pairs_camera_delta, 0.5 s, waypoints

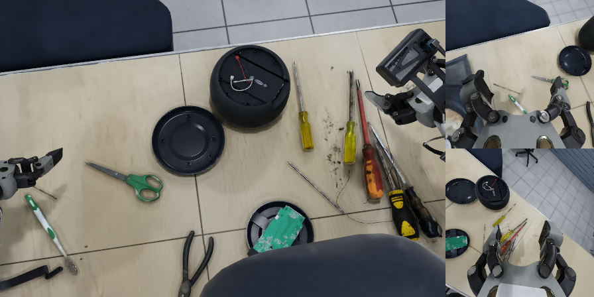R 255 -113 666, -43 -48 77, 69 -72 -6, 82. L -335 -4 730, 11 -55 83, 99 11 -6, 121. Camera 856, 0 -32 -95

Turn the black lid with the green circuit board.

R: position x=-146 y=+84 z=+59 rotation rx=+4.4 ry=+6.9 rz=-32.3 grip=-1
